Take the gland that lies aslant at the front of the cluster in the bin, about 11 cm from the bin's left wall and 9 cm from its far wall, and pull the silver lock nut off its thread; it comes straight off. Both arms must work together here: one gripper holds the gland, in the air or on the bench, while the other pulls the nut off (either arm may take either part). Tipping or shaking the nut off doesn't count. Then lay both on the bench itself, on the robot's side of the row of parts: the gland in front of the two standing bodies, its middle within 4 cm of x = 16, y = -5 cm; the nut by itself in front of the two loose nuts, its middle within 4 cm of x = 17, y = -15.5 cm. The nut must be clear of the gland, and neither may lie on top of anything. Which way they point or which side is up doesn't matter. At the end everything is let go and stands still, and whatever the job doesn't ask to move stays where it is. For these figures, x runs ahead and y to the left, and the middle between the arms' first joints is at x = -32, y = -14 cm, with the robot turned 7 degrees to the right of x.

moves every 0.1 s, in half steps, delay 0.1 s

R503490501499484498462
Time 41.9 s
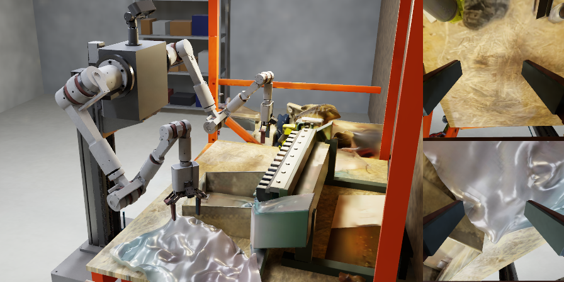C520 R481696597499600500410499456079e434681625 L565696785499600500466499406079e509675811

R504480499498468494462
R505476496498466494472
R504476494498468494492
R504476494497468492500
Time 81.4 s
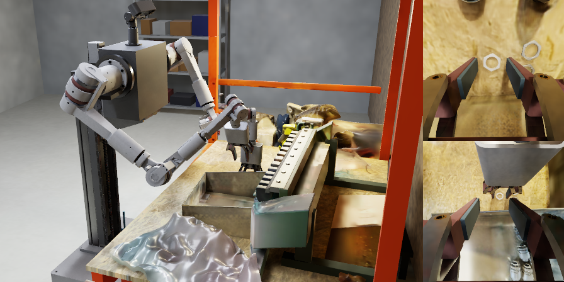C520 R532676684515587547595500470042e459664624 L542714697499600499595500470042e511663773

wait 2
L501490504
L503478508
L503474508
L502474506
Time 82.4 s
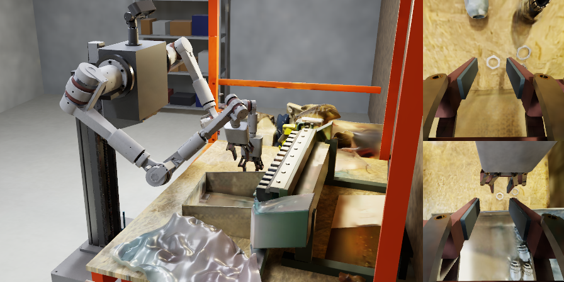C520 R532676684515587547595500470042e459664624 L542706699500600500595500469042e513661773

L503474508
L503474508
L502474506
L502474506
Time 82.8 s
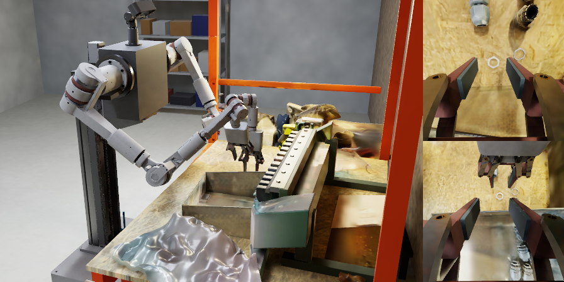C520 R532676684515587547595500470042e459664624 L542700701500600500595500469042e514660773

L501486504
hold
hold
hold
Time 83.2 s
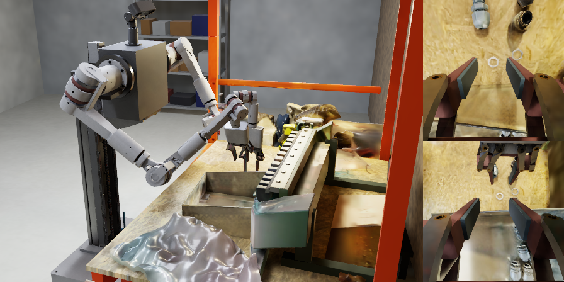C520 R532676684515587547595500470042e459664624 L543698702500600499595500469042e515659773

hold
hold
hold
hold
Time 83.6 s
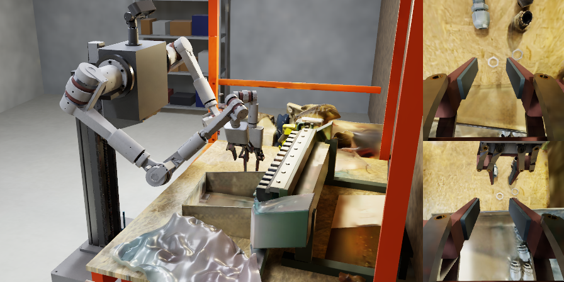C520 R532676684515587547595500470042e459664624 L543698702500600499595500469042e515659773

hold
hold
hold
hold
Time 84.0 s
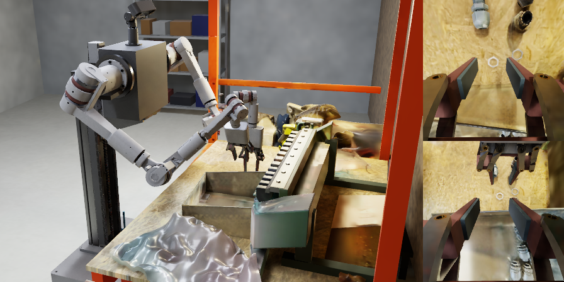C520 R532676684515587547595500470042e459664624 L543698702500600499595500469042e515659773

hold
hold
hold
hold
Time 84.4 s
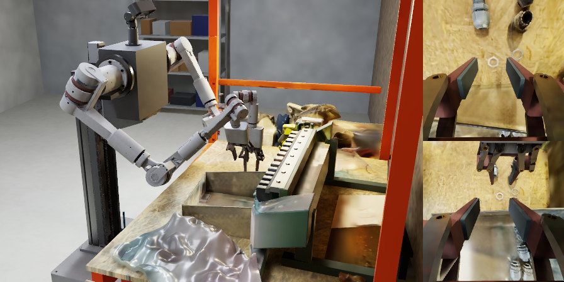C520 R532676684515587547595500470042e459664624 L543698702500600499595500469042e515659773

done
